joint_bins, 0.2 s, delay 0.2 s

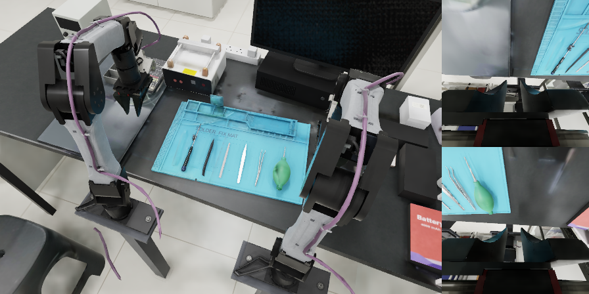R joints -4 96 78 -73 -1 -8, 260 -250 131, 0 1 -100, 7 -100 -1, 32. L joints 17 101 81 -73 0 10, 261 316 121, -4 -2 -100, 12 -99 1, 32. Camera -199 -146 783, 53 21 -82, 36 -93 0

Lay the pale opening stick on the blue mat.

128 127 127 129 127 128 93 128 128 128 128 128 128 95
